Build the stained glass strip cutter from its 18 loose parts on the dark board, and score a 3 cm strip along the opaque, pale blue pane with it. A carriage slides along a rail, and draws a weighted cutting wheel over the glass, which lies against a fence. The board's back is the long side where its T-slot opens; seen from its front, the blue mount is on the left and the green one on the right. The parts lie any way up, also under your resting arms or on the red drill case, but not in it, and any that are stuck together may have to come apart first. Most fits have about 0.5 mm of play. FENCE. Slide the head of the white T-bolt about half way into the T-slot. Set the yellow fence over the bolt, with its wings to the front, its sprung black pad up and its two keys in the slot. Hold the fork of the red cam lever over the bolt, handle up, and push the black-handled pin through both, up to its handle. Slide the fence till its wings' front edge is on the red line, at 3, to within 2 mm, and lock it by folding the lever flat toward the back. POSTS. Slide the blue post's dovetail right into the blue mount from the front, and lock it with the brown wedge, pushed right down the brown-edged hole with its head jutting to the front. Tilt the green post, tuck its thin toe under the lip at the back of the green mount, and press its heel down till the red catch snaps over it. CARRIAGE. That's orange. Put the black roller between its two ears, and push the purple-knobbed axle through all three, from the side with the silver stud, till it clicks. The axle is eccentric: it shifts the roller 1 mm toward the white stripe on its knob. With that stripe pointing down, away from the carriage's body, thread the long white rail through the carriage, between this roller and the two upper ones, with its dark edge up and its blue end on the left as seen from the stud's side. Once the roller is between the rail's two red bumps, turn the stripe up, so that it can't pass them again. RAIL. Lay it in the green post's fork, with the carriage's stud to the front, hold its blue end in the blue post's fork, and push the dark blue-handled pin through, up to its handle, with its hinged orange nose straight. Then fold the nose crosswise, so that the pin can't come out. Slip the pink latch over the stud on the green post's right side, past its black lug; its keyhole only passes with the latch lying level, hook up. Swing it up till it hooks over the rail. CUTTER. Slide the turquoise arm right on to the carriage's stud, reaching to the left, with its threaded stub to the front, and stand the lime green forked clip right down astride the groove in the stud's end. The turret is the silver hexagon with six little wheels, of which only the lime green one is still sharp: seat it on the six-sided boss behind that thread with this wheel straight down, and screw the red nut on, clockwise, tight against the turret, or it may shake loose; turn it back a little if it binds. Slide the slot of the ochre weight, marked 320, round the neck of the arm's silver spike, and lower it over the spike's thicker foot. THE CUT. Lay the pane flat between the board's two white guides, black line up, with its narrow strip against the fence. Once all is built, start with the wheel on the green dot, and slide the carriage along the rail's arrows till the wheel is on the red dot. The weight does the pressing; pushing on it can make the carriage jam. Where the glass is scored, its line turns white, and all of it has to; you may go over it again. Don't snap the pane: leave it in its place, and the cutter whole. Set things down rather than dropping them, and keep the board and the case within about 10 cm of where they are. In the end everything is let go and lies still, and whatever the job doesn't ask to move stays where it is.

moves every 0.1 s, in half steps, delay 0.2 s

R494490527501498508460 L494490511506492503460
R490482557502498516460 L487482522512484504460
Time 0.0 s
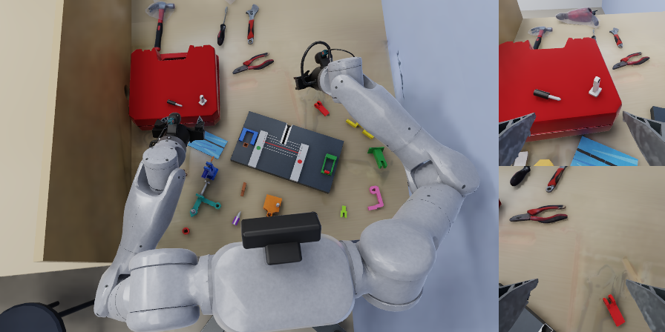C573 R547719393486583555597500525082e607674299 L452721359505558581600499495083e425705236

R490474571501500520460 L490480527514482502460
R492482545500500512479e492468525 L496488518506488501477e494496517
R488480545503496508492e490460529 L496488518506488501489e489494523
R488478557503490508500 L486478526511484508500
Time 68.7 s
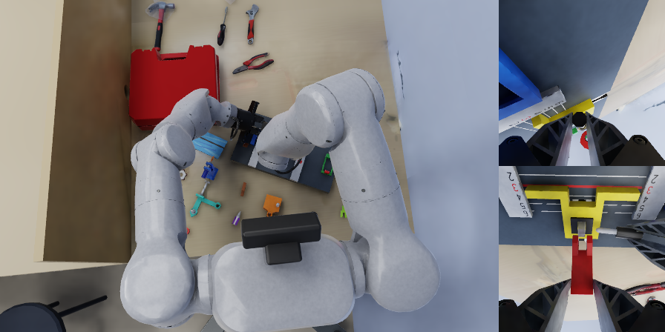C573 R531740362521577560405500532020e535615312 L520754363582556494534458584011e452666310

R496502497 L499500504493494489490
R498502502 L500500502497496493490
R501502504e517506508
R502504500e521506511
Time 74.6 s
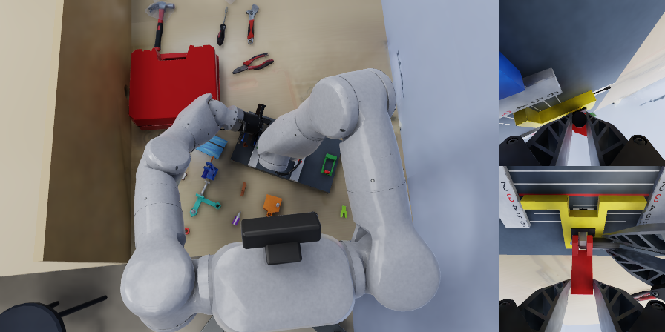C573 R532744362521578560406500533020e542620317 L527754361586551493530461587011e450675306

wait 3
L502500500
L500500500
L500500500500500500514
L500500500500500498510
L498500500500500500507
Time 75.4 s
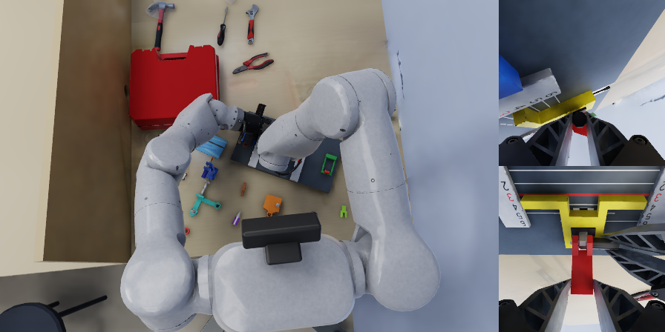C573 R532744362521578560406500533020e542620317 L527754361586551493530461587012e450675306

L496502499
L496502501
L496502501
L473488502
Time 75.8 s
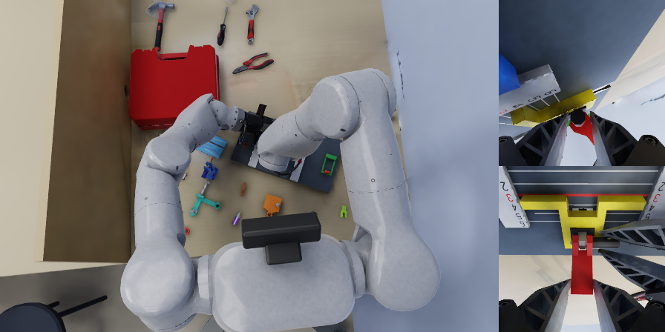C573 R532744362521578560406499533020e542620317 L528754360586550493530461587021e450675306

L451472503
L441444532499488506500
L450426556498480514500
L455412564498478514500
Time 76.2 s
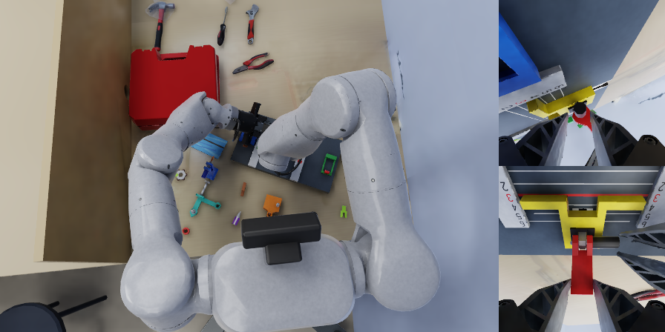C573 R532744362521578560406499533020e542620317 L521750362586551494529462588021e445671306

L455410564498478514500
L455412564498476516500
L457410565500476516500
L457410563500478516500
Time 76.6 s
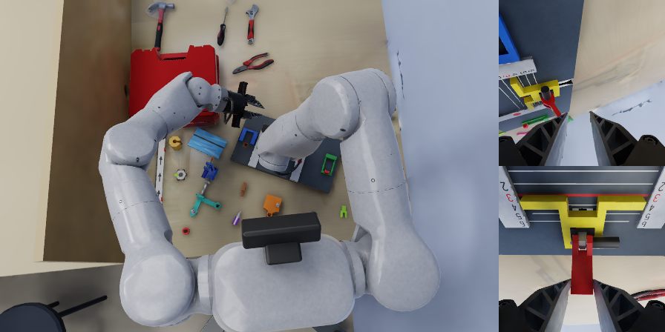C573 R532744362521578560406499533020e542620317 L512735374579561506518467593021e435657307

L457410563498478516500e498426502
L457408563498476516500e504424501
L451414562497474520500
L450414556496472518500
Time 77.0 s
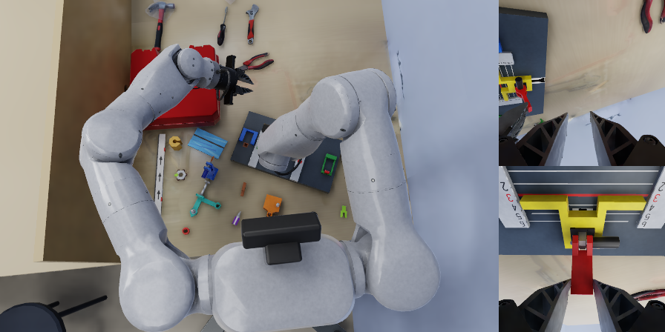C573 R532744362521578560406499533020e542620317 L503718386570570517505471596021e432644307

L450416552496472518500
L452422542493470519500
L457428534491470519500
L461442517490472517500
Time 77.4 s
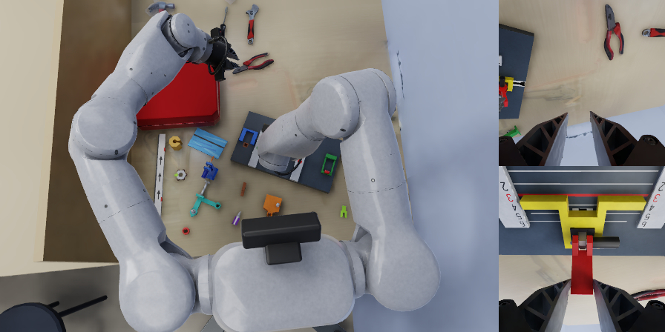C573 R532744362521578560406499533020e542620317 L492702397555579527488476596021e434632307

L461452505488470514500e517450492
L467474475484472514500e502448484
L468490455482472516500
L480510439482478512500
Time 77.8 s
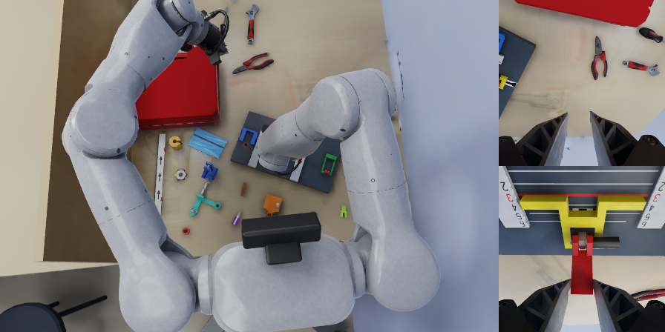C573 R532744362521578560406499533020e542620317 L484692399539587529469483594021e436623305

L485518433485484508500
L489524434485488506500
L493526438487492504500
L497530437488494502500e485480480
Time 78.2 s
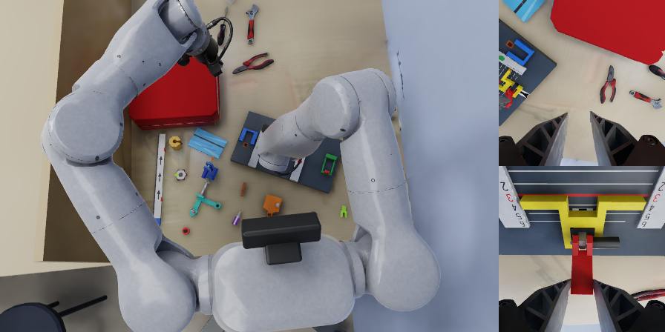C573 R532744362521578560406499533020e542620317 L480694387528593523456492589021e432617301

L497534433488492502500e487478480
L493520461493496505500
L498520459493498503500
L499528447492496501500
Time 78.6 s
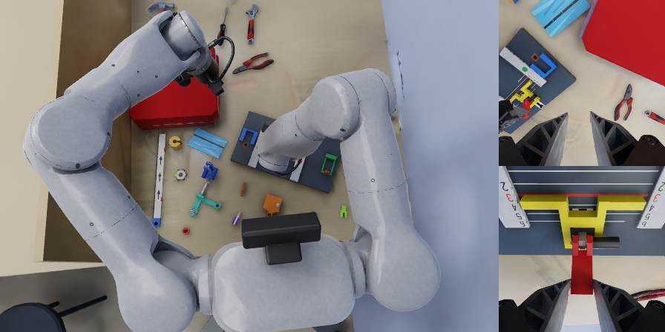C573 R532744362521578560406499533020e542620317 L480700375526595516451498587021e429614297

L501538434488496500500
L502522460492498501500e503484492
L502522460494498501500e507478493
L497528449493498503500
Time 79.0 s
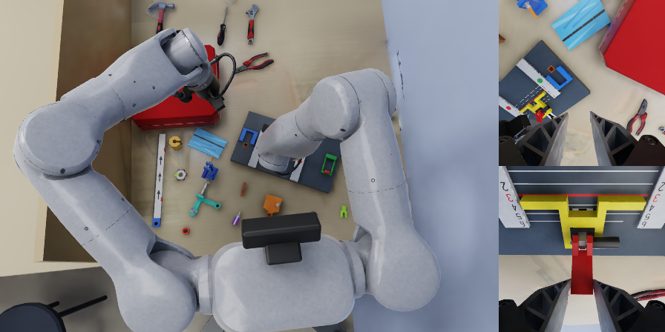C573 R532744362521578560406499533020e542620317 L480706365525596511449503586021e426614295

L499538433490498503500
L500524460494498501500
L502524460492498501500e507486495
L501532448490496501500e509484495
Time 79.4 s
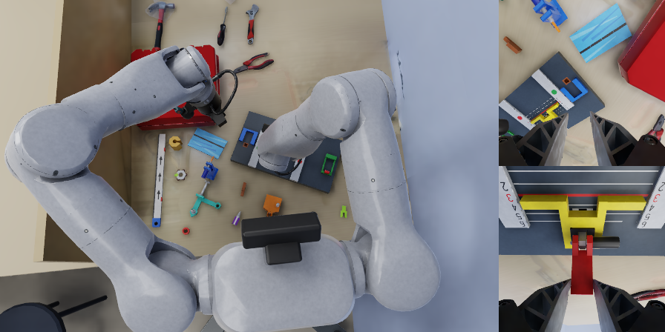C573 R532744362521578560406499533020e542620317 L480712355523597507448507585021e425612294

L498536439492498503500
L500522460
L501516468494500499500
L500518470494498501500e508490499
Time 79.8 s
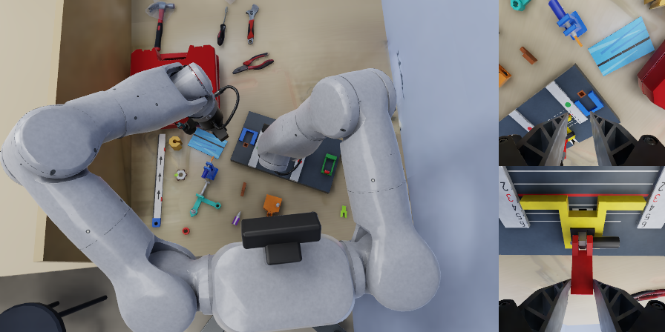C573 R532744362521578560406499533020e542620317 L481717345523597502446511583021e426610293

L499520467494498501500e512490502
L498514473
L499510482498500502500
L500508484
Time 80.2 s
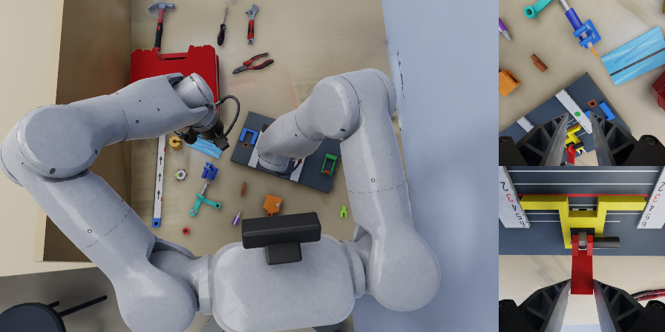C573 R532744362521578560406499533020e542620317 L481721339523597498445514583021e426609293

L500508486498498500500
L500510486
L498510488496500499500e508494503
L498508486e510494503
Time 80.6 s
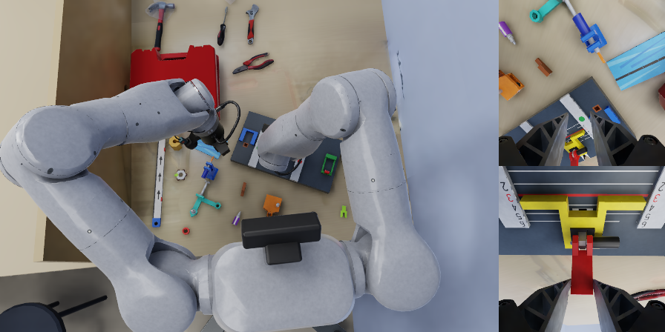C573 R532744362521578560406499533020e542620317 L481722337523597497445515582021e426609292

L497504493
L501502496
hold
hold
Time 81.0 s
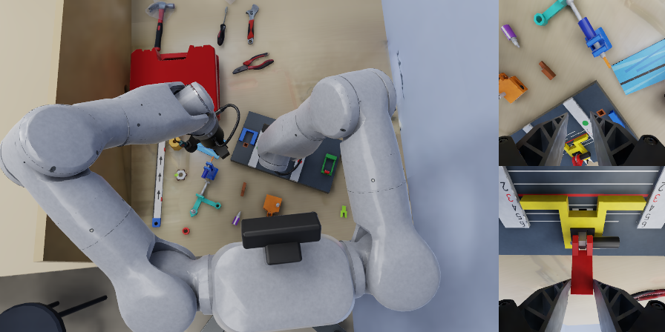C573 R532744362521578560406499533020e542620317 L481724335523597496445517582021e427609293

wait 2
L469500492495492507500
L440498483490484513500
L428496484488482514500
R498500500500498500490 L453498489493490509500e509480491
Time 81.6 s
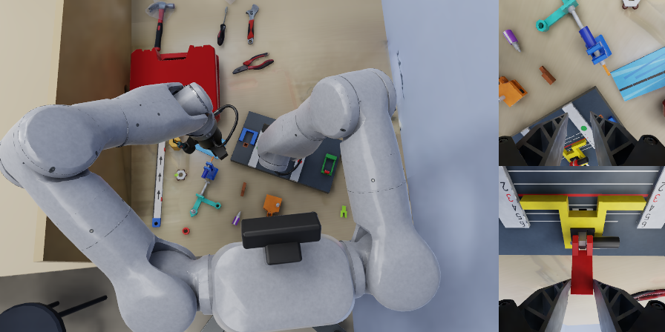C573 R532744362521578560406499533020e542620317 L478724333520598494442517579021e427608292

R499502504496498501490 L453498491495490507500e515476492
R501502506490500503490 L435496485490486513500
R503504510487500504490 L426496481488482514500
R503502508492500503490 L453498491493488509500
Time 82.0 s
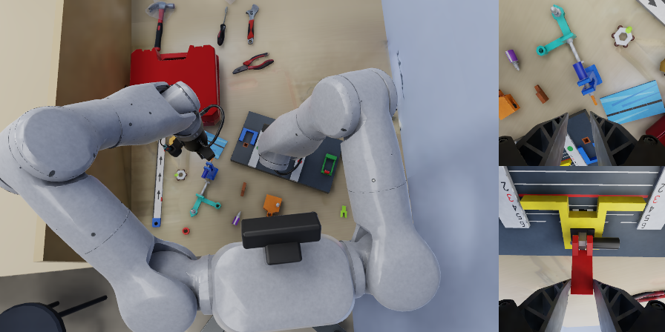C573 R532744362520579558405500533020e543619317 L466724330514598489433518572021e427605290

R503504508492500503490 L453498491493488509500e524478499
R503504508489500505490 L439496485490486513500e534474501
R505506511487500506490 L421496485490484517500
R503504507491500505490 L449498489495488509500
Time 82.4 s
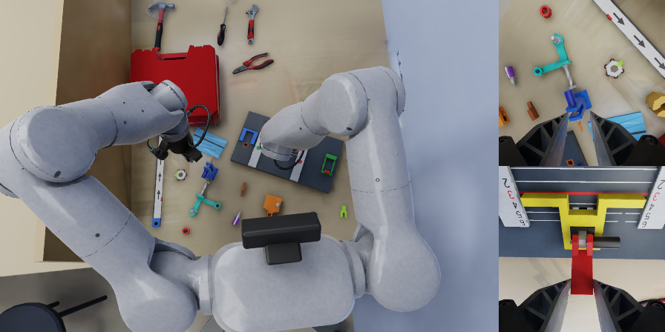C573 R532745363518584552405500533020e545618317 L455723327508598483425517564021e429602289

R503504507493500503490 L451498489493488509500e526486504
R503506507490500503490 L440496483490486513500e537486511
R503506508487500504490 L429496486490486517500
R503506507492500503490 L451498489492488511500
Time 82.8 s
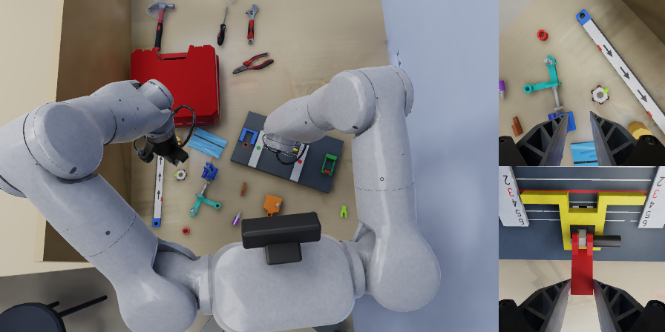C573 R533745365516588546405500533020e548618318 L444723323502597477418515556021e432600289

R503508508489500505490 L476500497497494504500
R505512511483500508490 L494500499e531492510
R505514511481502507490 Le539490512
R505516511481502507490 L494498501
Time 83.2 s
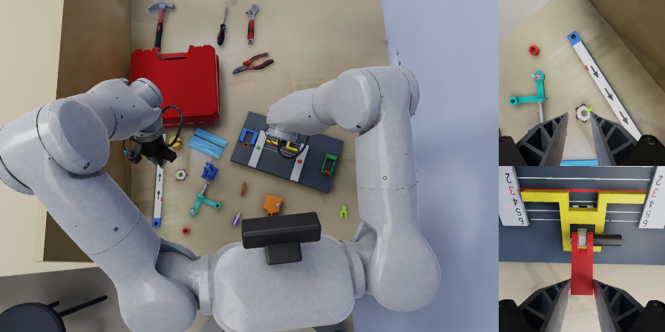C573 R533747366513592537405500532020e551618318 L436723322499596473414513550021e435599290

R505518509481500507490 L496498501
R503518507481500507490
R503518505483502508490 Le521496507
R503518505483502508490 L500500500e525496508
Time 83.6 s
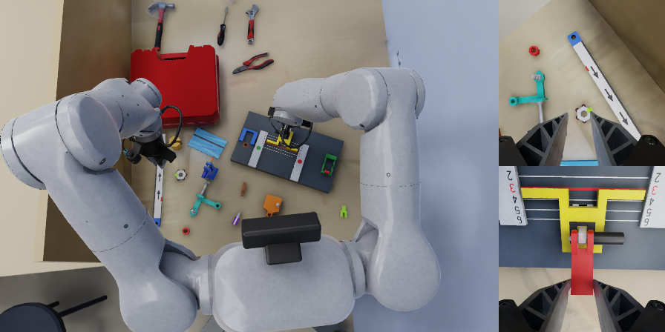C573 R534749368508597524405500532020e555621320 L435723322498596473414512549021e439598291

R502518502483502506490
R502518502483500506490
R502518500485500506490
R502516500485502504490
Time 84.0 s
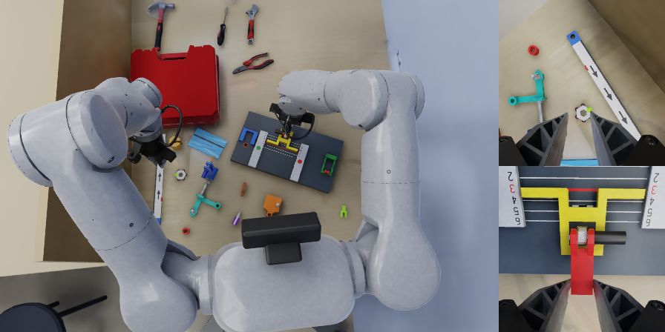C573 R534751369504599512405500533020e557626322 L435723322498596473414512550021e442597292

R500516498485502504490 Le519498507
R500516500487500504490 Le519498507
R500514500487500504490
R500514498489500505490
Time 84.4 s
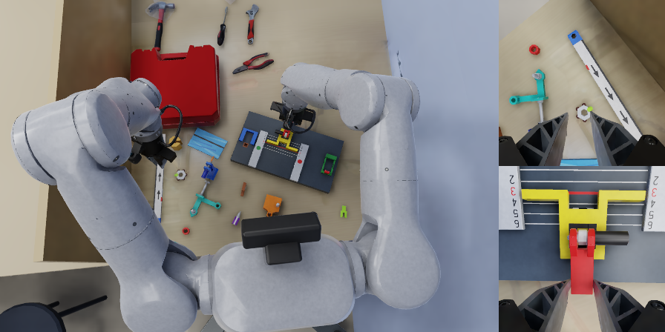C573 R534754369500600501406500533020e558631323 L435722322498596473414512550021e443597292

R500510500493500503490
R500506498
R500504498
hold
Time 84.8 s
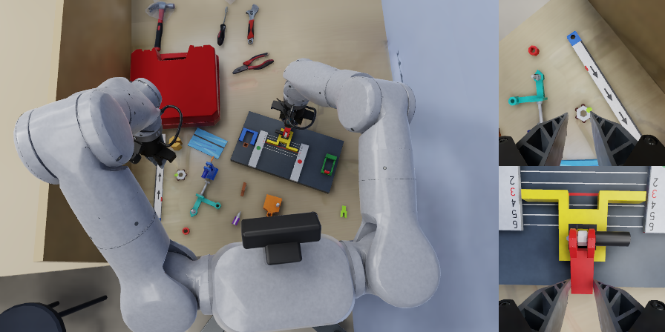C573 R534755369498600495405499533020e558635324 L435723322498596473414512550021e444597292

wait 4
R500500500
hold
R500500500500500500518
R500500500500500500518
R500498502500500500514
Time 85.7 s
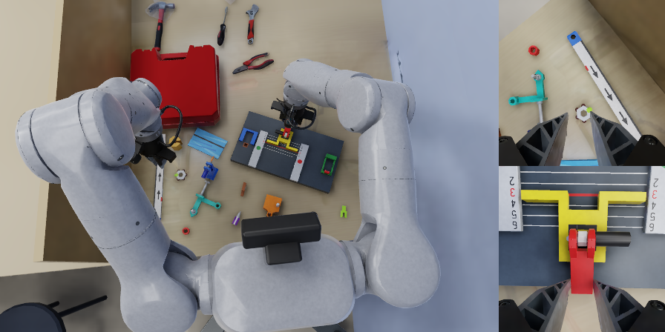C573 R534755369498600495405500533021e558636324 L435723322498596473414512550021e444597292

R499494506
R499496508
R499496506
R499498504
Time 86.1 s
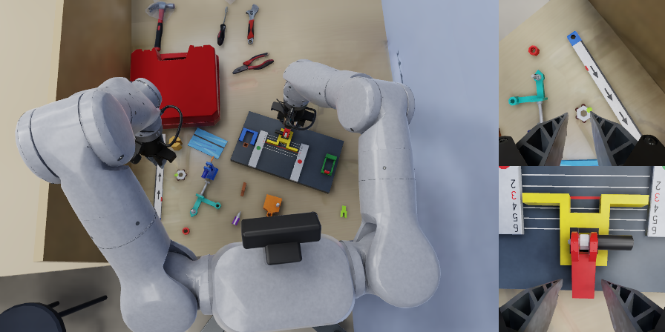C573 R534756368498600494405500533036e558636324 L435723322498596473414512550021e444597292

R500478502
R502460502
R501448504
R501448504
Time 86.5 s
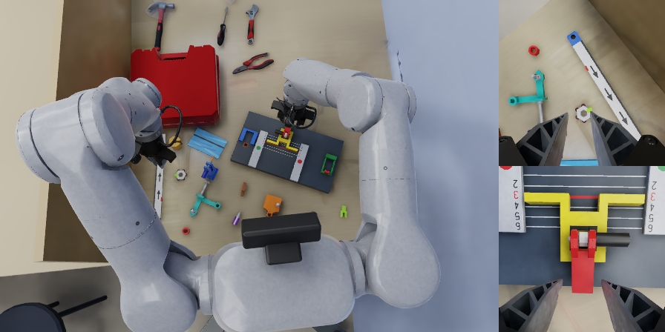C573 R534753368498600494405500533036e559634323 L435723322498596473414512550021e444597292

R499468504
R500488502
hold
hold
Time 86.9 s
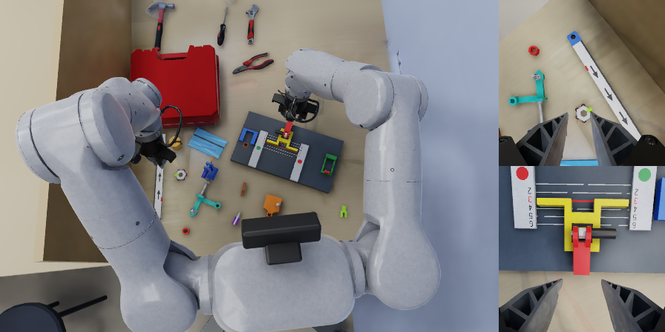C573 R534745369498600495405499533036e560628322 L435723322498596473414512550021e444597292

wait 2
R502514498
R500528500
R500538500
R500538500
R500526498
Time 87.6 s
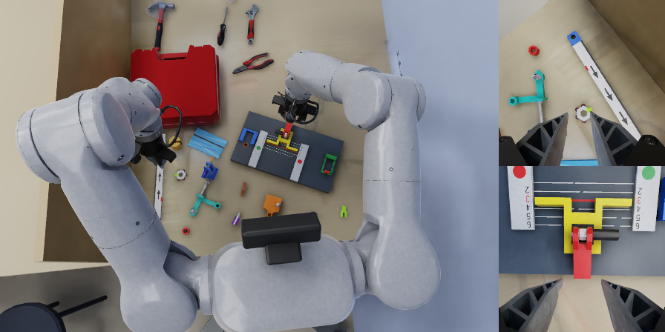C573 R534748369497600494406499533036e560630323 L435723322498596473414512550021e444597292

R500520500
R500518502
R502520500
R502518500
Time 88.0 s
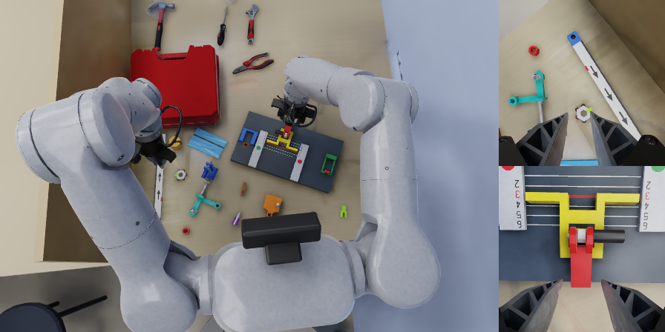C573 R534753369497600494406499533036e559634323 L435723322498596473414512550021e444597292

R502512500
R500506502502500498495
R500502502502500498495
R500502500500500500490
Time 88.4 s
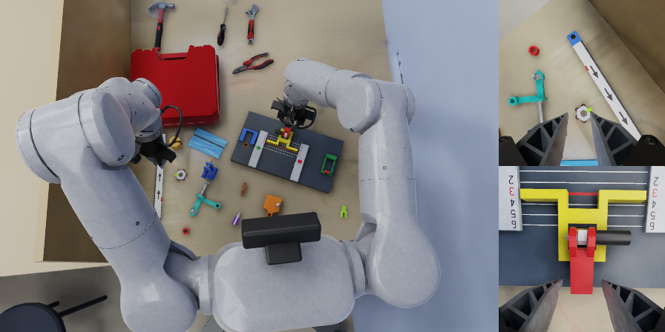C573 R534756369497600494406499533035e559636324 L435723322498596473414512550021e444597292

R500502500500500500490
R502502500500500500490
R502502500500500500490
R500502500500500500490
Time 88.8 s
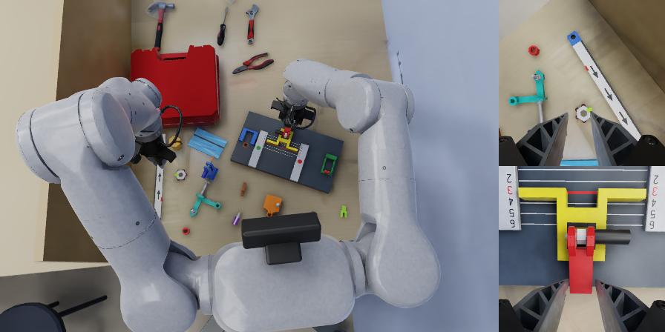C573 R534756369498600495406499533023e558636324 L435723322498596473414512550021e444597292

R500500500500500500491
R500500500500500500495
R500500500500500500495
R500498500500500500495
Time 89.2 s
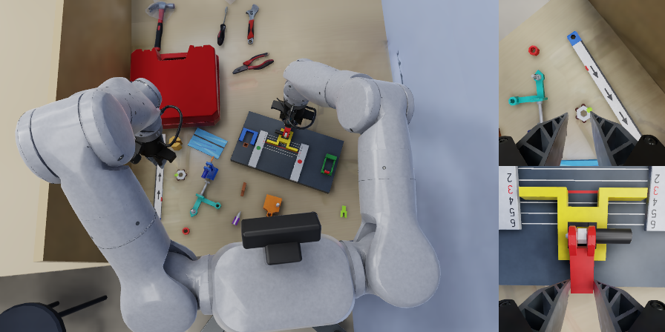C573 R534756369498600495406499533019e558636324 L435723322498596473414512550021e444597292

R500494500500500500505
R500492500
R500490502
R500490502
R500490502
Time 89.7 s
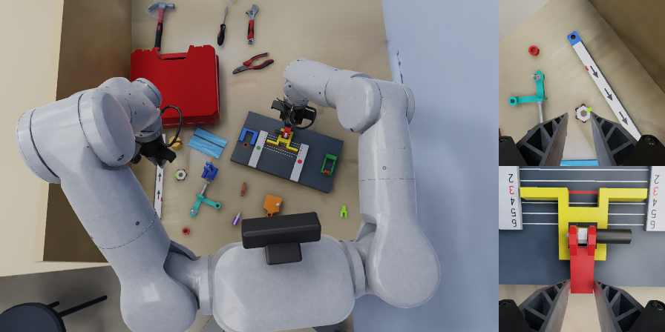C573 R534755369498600495406500533020e558636324 L435723322498596473414512550021e444597292

R500494502
R500496502
R500496502
R500496502
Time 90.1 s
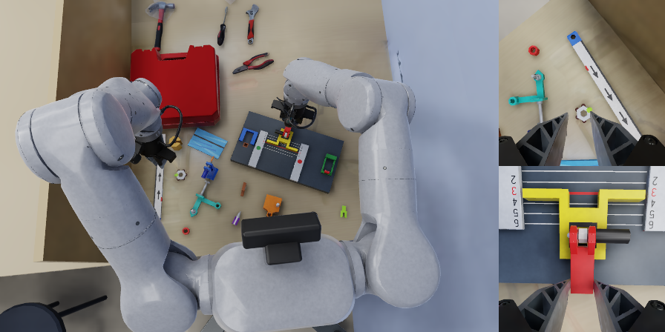C573 R534755369498600495406500533020e558635324 L435723322498596473414512550021e444597292

R500496502
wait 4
R498498500500500500517
R498500500500500500517
R500502498500500500511
R501504496
R501502496
